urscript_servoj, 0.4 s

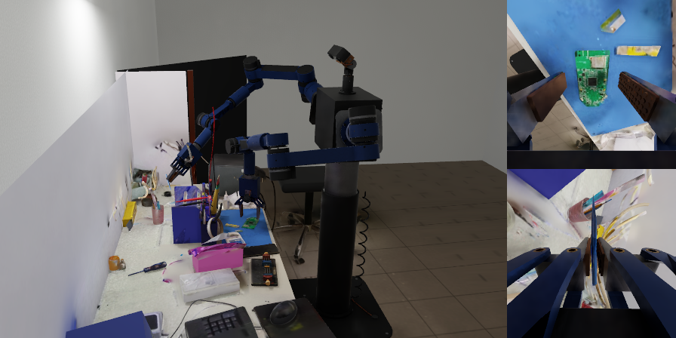R joints -16 45 -73 86 14 -69, 686 -193 166, 64 45 -63, 58 25 77, 8. L joints 4 98 -50 88 -72 41, 341 -11 45, -1 1 -100, 92 -39 -1, 67. Camera 508 1776 918, -10 -93 -34, -99 10 0
servoj([-0.2719, 0.7873, -1.2720, 1.4932, 0.2444, -1.2128]) # right
rq_move(229) # right
servoj([0.0645, 1.7155, -0.8774, 1.5319, -1.2587, 0.7167]) # left
rq_move(29) # left

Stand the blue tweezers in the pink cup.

servoj([-0.2686, 0.8067, -1.2801, 1.2527, 0.2200, -1.2921]) # right
rq_move(255) # right
rq_move(24) # left
